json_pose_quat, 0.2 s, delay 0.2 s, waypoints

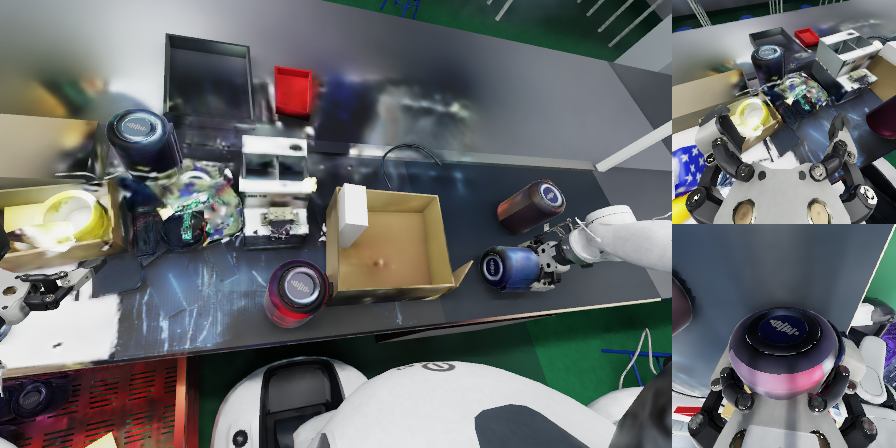R 318 -551 49, 0 -4 -100, -100 8 0, 119. L 353 449 221, 89 -36 -29, -38 -93 0, 120. Camera 150 205 711, 40 -29 -87, -13 -96 27
{"right": {"position": [0.318, -0.551, 0.049], "rotation": [0.015, 0.679, -0.734, 0.013], "gripper": 0.119}, "left": {"position": [0.353, 0.449, 0.221], "rotation": [0.114, 0.789, -0.154, 0.584], "gripper": 0.120}}

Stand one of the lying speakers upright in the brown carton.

{"right": {"position": [0.330, -0.536, 0.090], "rotation": [0.132, 0.711, -0.677, 0.137], "gripper": 0.078}}
